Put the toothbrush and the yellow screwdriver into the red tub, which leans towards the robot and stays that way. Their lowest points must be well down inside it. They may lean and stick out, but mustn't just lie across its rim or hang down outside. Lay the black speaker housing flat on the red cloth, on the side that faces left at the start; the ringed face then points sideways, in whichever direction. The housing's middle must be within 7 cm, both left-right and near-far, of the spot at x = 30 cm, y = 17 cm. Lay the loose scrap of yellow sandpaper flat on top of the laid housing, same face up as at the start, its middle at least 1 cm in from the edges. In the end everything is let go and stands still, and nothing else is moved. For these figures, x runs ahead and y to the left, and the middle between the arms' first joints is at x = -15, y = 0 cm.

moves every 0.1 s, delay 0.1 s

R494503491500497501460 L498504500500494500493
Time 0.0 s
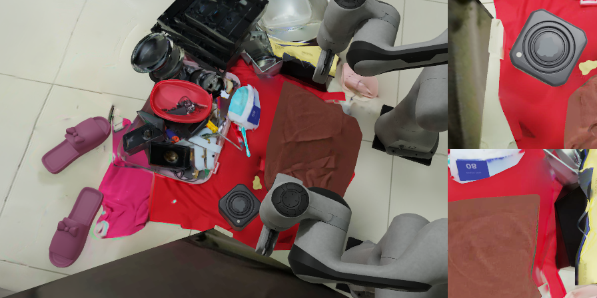C573 R572773401502600499534501594078e679686362 L529770285498600501534500594079e638686245

R488507482500493502460 L495507501500487500493
R477514468500489504469 L491514502500479500500
R472518461500486505491 L488518504500473500500
R468520456500484505508 L487521504500471500500
R468520455500484505500 L487521504500469500500
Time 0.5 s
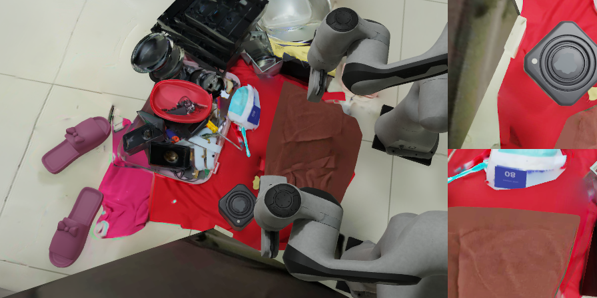C573 R563779387496600499515502599030e674684366 L525776285498600501499499600069e633684250

R467520455500484506500 L487522503500469499500
R467521455499484506500 L486522503500469499500
R468523455499484505500 L486523504500469500500
R467523456499484505500 L486523504499469500500
R467523456499484505500 L487524504500469500500
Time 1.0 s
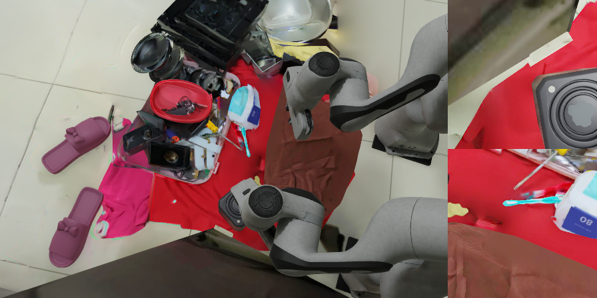C573 R546790363486599496484502599030e654680369 L519788286499600500442500581069e620681258

R467523455498484505500 L486525504500468500500
R468524456498485505500 L486526504500468500500
R467525456498485505500 L487527504500469500500
R470524459498485505500 L486525503500471500500
R472522462498486505500 L488525502500473500500
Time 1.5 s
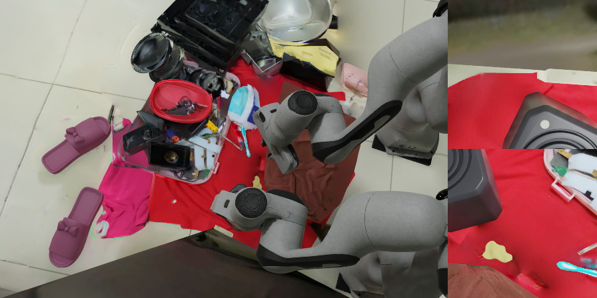C573 R530802339479597488455501589030e628683367 L512802288500600500406500533069e604680262

R479516473499490503500 L491518503500481500500
R486512480499494502500 L493513502500487500500
R493504492500497501500 L496505501499493500500
R498501497 L498501500
hold
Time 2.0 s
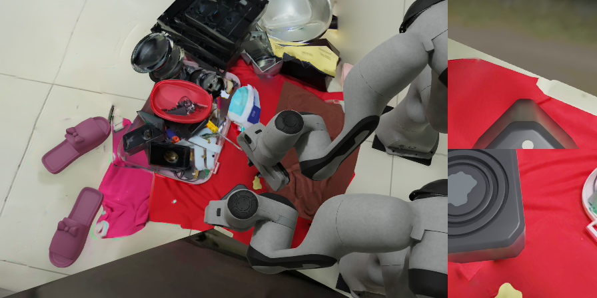C573 R522809328476596484443500582030e615688365 L509809289500600500400500507069e593681262

hold
hold
L501512498
L501523496
L500534496
L499535498
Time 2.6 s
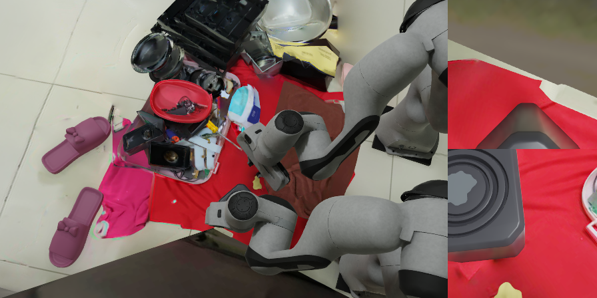C573 R522809329476596484443500582030e615688365 L510815288501600499400501507069e588682262

L499525502
L499516506
L496505511
L494501515500502500500
L490500518500503500500
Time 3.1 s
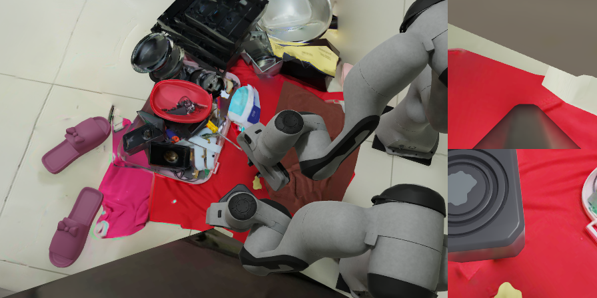C573 R522809329476596484443500582030e615688365 L509824290500600499400500507069e577686262

L489501519500504500500
L489502520500504500500
L490502519500504500500
L490501518500503500500
L490501517500503499500
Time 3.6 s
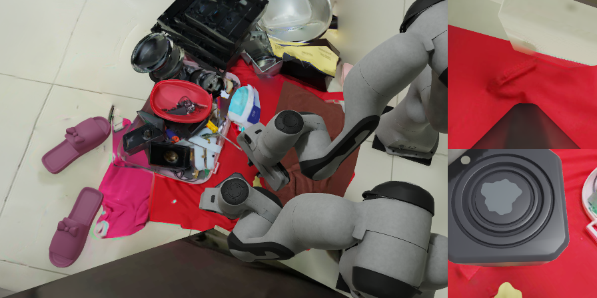C573 R522809329476596484443500582030e615688365 L504824300500600500401500515069e573688263

L494494506
L497486497
L497477497500505500500
L495474505500510500500
L488483517500518500508
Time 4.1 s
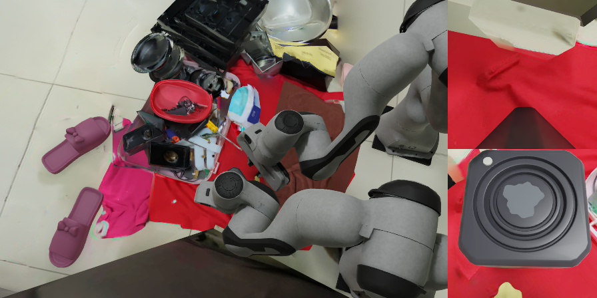C573 R522809329476596484443500582030e615688365 L501817302500600499402500522069e574687264

L481492521500526499508
L478499523501529499505
L477498524501529499500
L481496521500526500500
L483496519499523500500
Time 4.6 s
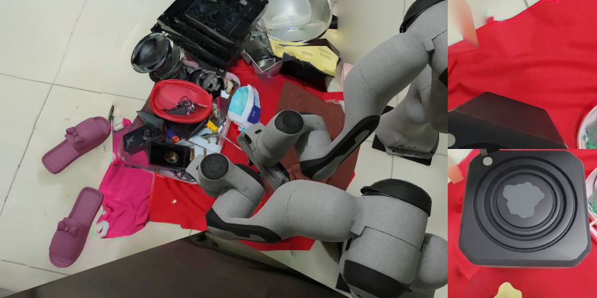C573 R522809329476596484443500582030e615688365 L491812314500600500425500566076e570689265

L487499514500517500500
L490500511500512499500
L495500504500506499500
L498500502
hold
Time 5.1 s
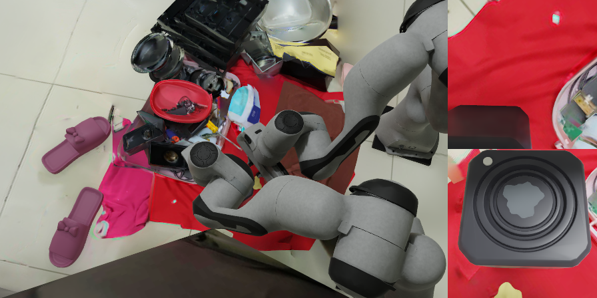C573 R522809329476596484443500582030e614688365 L486811319500600500442500582076e565692266

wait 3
R498510498 L500506500
R497521496 L500512501500501500500
R495531495 L499514500
R494533496499501501500 L499512500
R495524497 L498507500
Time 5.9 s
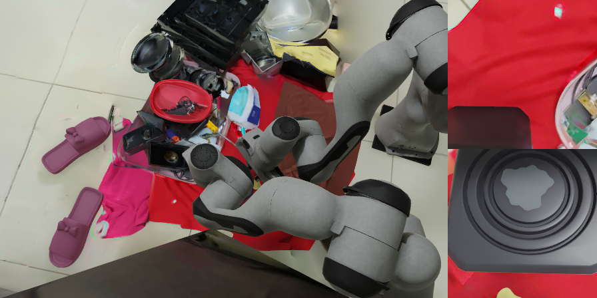C573 R521818327477596484443500582030e608692364 L486816319501600500443500582076e563693266

R496518497 L499505500
R494508496 L499505500
R491503495 L499505500
R494500496 L499505500
R498500499 L499504500
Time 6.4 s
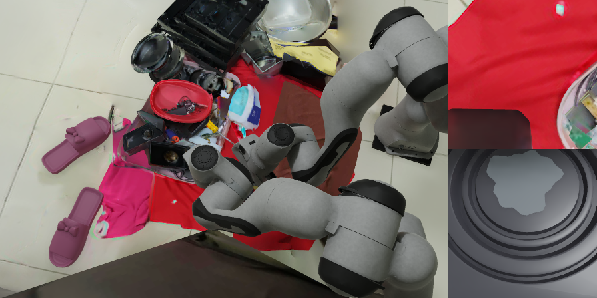C573 R518824325476596483444500583030e601697362 L486818319500600500443500582076e561695266

L499502500
L499502500
L499502500
L499502500
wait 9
R499499499 L498501499
R497497498 L497502498
R495494496 L495501497
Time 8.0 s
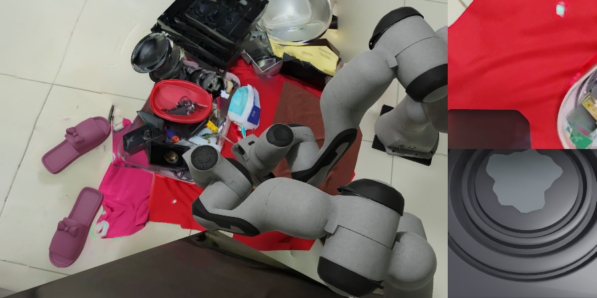C573 R517824325476596483444500583030e601697362 L486819319500600500443500582076e561695266

R494493495 L494501496
R492490493 L491502494
R489488492 L489502492
R485486490 L487503490
R484486489 L487504489
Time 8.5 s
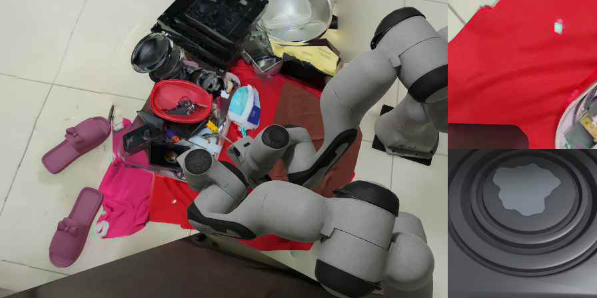C573 R513820322476595483444500583030e602696361 L481819316500600500443500582076e559696265

R483488488 L488504490
R482490488 L489505491
R481492488 L489505492501501497500
R480493487 L489506492503501495500
R482496488 L492506494504500494500
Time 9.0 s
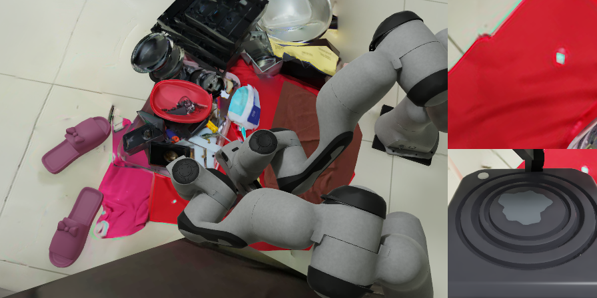C573 R504813316476596483444500583030e601697360 L474821311501600501443500582076e555699263

R484497489 L494506496504500494500
R488499492 L498506499504500494500
R490500493 L499507501504500494500
R495501496 L503506503503500495500
R499501499 L506505505502501497500
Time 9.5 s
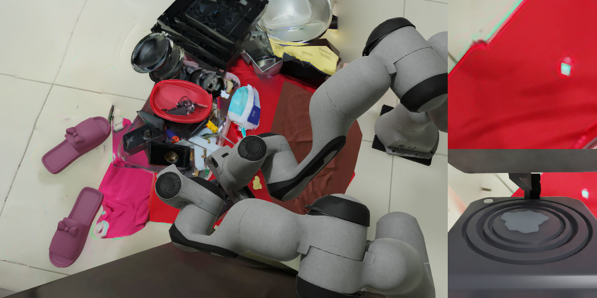C573 R498811312476595483444500583030e598700358 L470825309510599507443500582076e549704260

R502501501 L507503505502501498500
R502500502 L506502504502500498500
R503500502 L505501503
R503499502 L504500503501500498500
R504497502 L504497503
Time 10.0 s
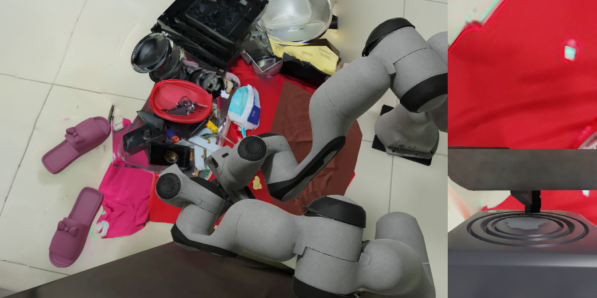C573 R498812312476596483444500583030e598700358 L473827310513599509443500582076e548705260

R504496503 L503495502
R505492504 L503489502
R506490504 L505484502
R508488504 L503483501
R508488504 L501486499
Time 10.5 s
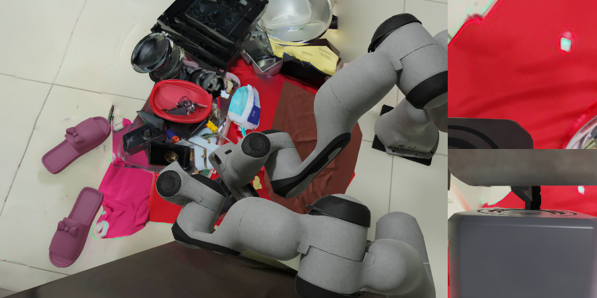C573 R500809314476596484444500583030e601697359 L474824312514599509443501582076e550703260

R507489504 L496492496
R507490504 L494495494
R508489504 L492486494
R508489505 L493480495
R506493503 L496481497
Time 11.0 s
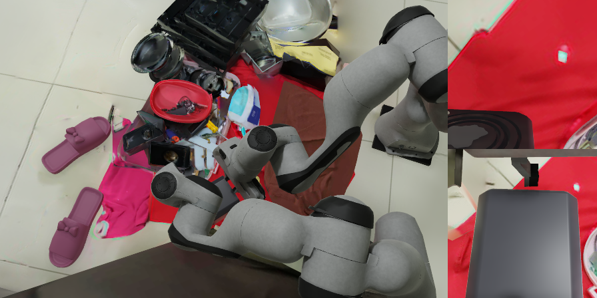C573 R504803316476596484444500583030e606694361 L471819309514599509443500582076e551702259

R504496502 L500485499
R503497501 L501488500
R503496502 L500485499
R504496501 L500486499
R503497501 L501490500
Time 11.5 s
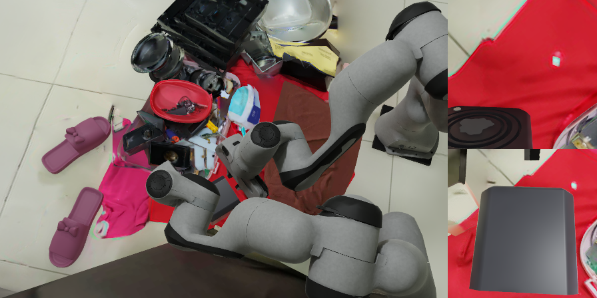C573 R505801317476596484444500583030e608692361 L470812309514599509443501582076e554700259

R502498500 L501494500
R501498501 L501492500
R502498500 L501490500
R502497501 L502489500
R502497500 L502491500
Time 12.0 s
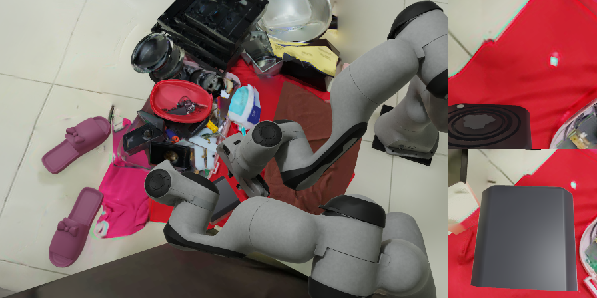C573 R506800318476596484444500583030e609691362 L469809309514599509443501582076e555699259

R501498500 L502495500
L502497500
L502498500
L501498500
L501498499
L501498500
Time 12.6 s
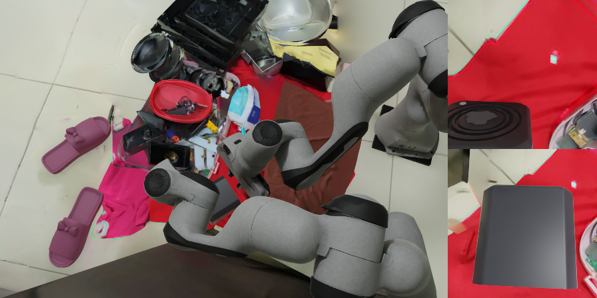C573 R506800318476596483444500583030e610691362 L470808309514599509443501582076e556698259

hold
hold
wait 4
R502504510501495499493
R503508520501490499493
R504514537501483499500
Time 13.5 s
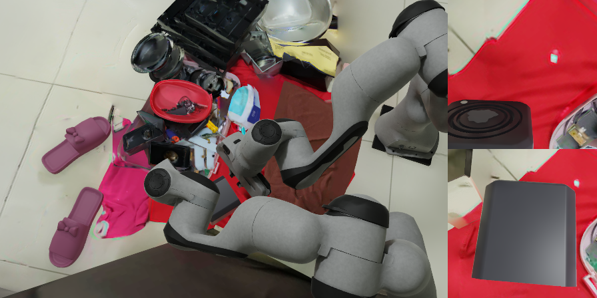C573 R507801320478596483439500579022e610691363 L470808309515598509443501582076e556698259

R505517545501477499500
R506520550502475498500
R505521551502473498500
R506522551502473499500
R506522552502474499500
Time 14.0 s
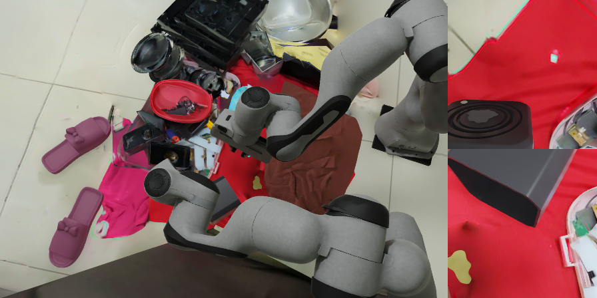C573 R510810345489597480410499544023e607692373 L470808309515598509443501582076e556698259

R506521552502473499500
R505521551502473499500
R504520548502476500500
R504519545503477500500
R503513531502483500500
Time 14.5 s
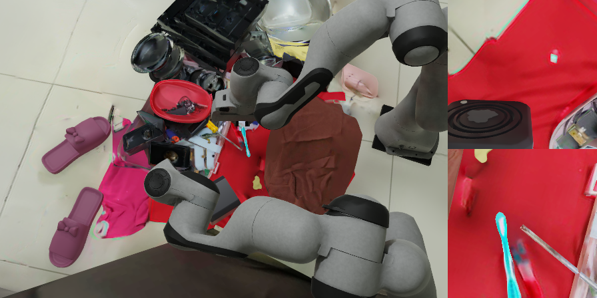C573 R514821373500598481400499496023e603695384 L470808309515598509443501582076e556698259

R501509523502489499500
R500504510501494500500
R500502503
hold
hold
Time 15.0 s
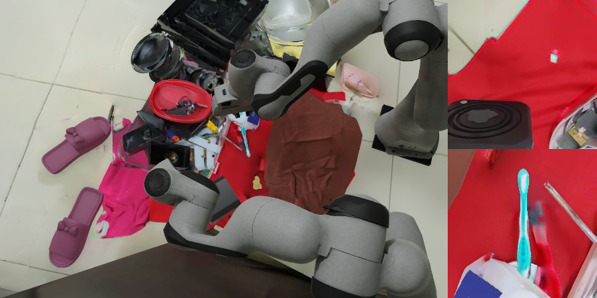C573 R514824381503598483402500482023e601697388 L470808309515598509443501582076e556698259

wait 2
R502506490
R504512481
R507520467
R508524463501499500500
R506528471
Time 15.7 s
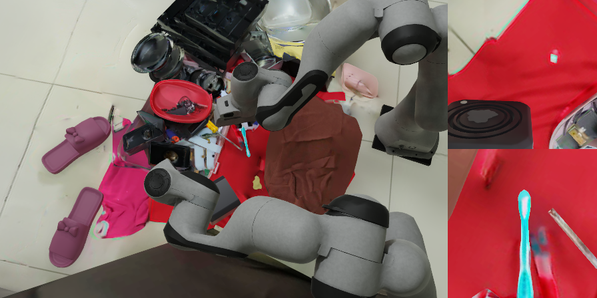C573 R517830371503598483402500481023e598699386 L470808309515598509443501582076e556698259

R504531481
R501528496
R499523500
R497514501
R498510500
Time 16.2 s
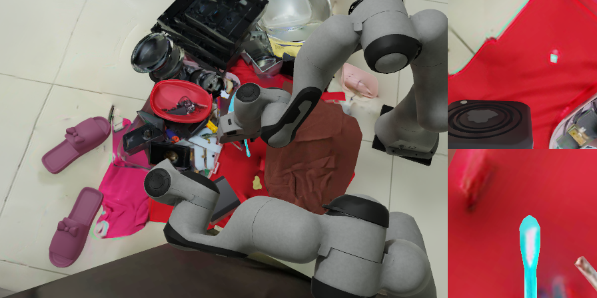C573 R519844364503598483402500481023e591706385 L470808309515598509443501582076e556698259

R499505500
hold
R499500501500500500478
R499500500500500500478
R500501500500500500488
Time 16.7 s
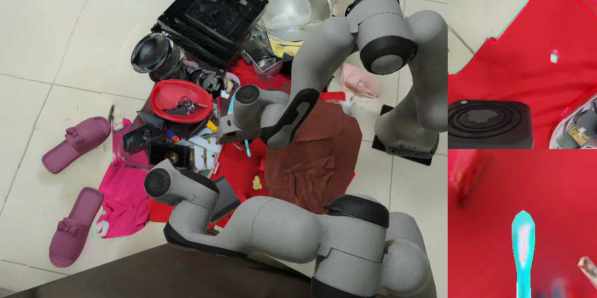C573 R518845364503598483402500481013e589708385 L470808309515598509443501582076e556698259

R500501500500500500488
R500500500500500500488
hold
R500499500500493500490
R500499500500486500490
R500498500500478499490
R500498501500472500490
R500493501499479500490
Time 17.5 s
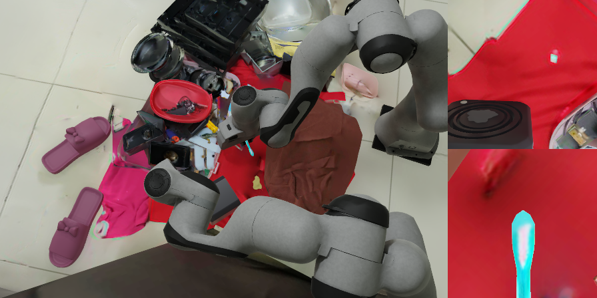C573 R518845364508599485410500456013e590708386 L470808309515598509443501582076e556698259

R500489500499487500490
R497474501499494500490
R494461501499500499490
R477456505496506499490
R462461509494510499490
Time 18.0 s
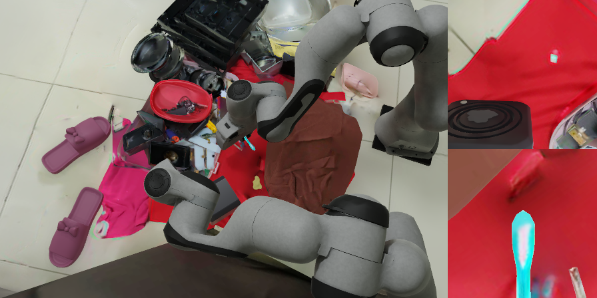C573 R515833365509598485417499444013e593704388 L470808309515598509443501582076e556698259

R447471512492512499490
R444476512491513498490
R442484511491513499490
R443491512492512499490
R456503515495508500490
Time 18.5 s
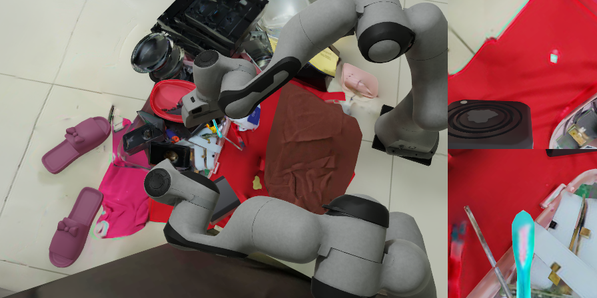C573 R488820372505595470406494465013e589711393 L470808309515598509443501582076e556698259

R468509517497504500490
R483512517
R490513518
R495510515
R495506512
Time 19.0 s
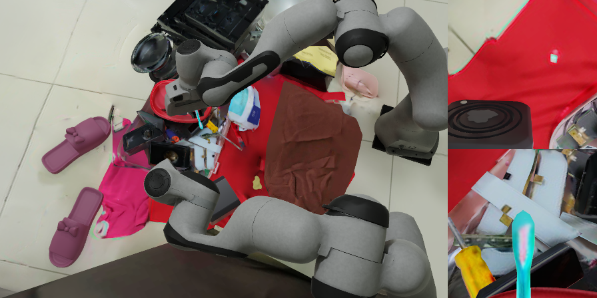C573 R476825382503594467404493472013e582723396 L470808309515598509443501582076e556698259

R497501505
hold
hold
hold
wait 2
R500499499499500500514 L509502504500497501469
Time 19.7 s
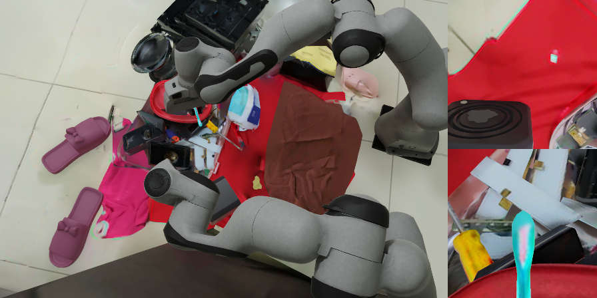C573 R475827384503594467404493471013e581725397 L470808309515598509443501582076e557697260

R500499500499500500514 L519503508499494502469
R500499500500500500513 L536505514498490503483
L545505517497488503505
L550508519497487504500
L551510519497485504500
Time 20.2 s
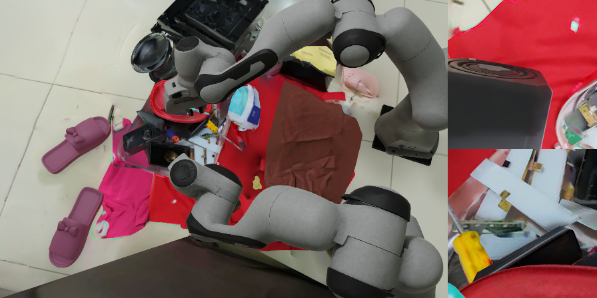C573 R475826384503594466405493471024e581725397 L485810315510599508431501572045e564692263

R500491503 L552512519497485504500
R500482505 L552512519497485503500
R502474505505496501500 L551514520496485503500
R504475502509491503500 L550515519496486503500
R506481498516486506500 L545515517496487504500
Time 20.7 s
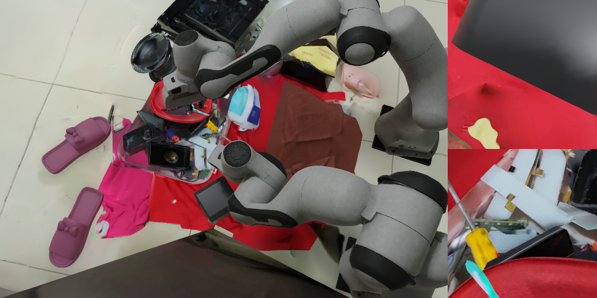C573 R475818386503596471406493467024e583721396 L512817326504600504413502550045e576687269

R506486497519483507500 L541514514497488503500
R507487496520482509500 L529510510497492502500
R507487497520482510500 L520507507498494502500
R507487499518483511500 L507503502499497502500
R507489498515485510500 L503502500
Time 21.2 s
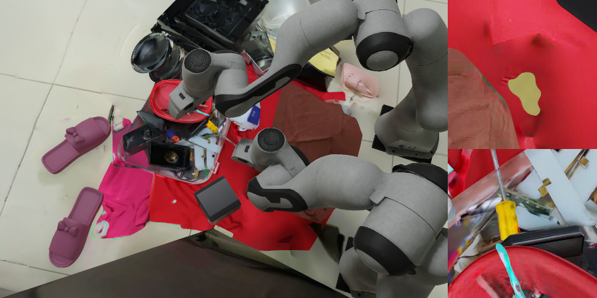C573 R478810384492600505423497436024e589709387 L529822332500600499406501535045e579687273

R504492499511489508500
R503495501508493505500
R501498501504497503500
hold
hold
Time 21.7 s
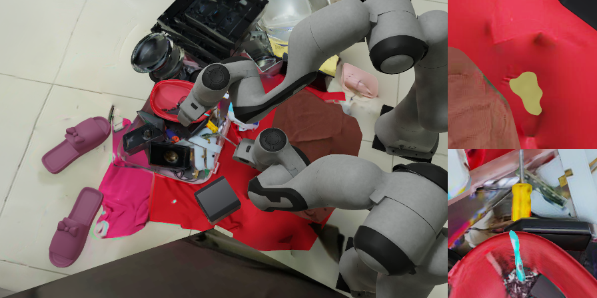C573 R480806383481597517434500425024e593703383 L529823332500600499406500535045e579687274

hold
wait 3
L498507496
L497515491
L495527486
L493533485
